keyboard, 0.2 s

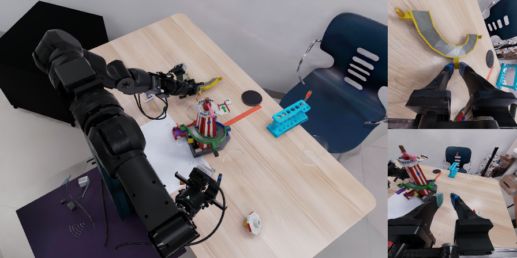R 73 890 467, 59 26 76, 79 -1 -61, 15. L 22 1067 932, 57 66 50, 81 -56 -18, 10. Camera 1094, 1 82 57, 100 -1 0

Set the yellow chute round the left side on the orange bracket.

R> x1 L> a2 r2 x10
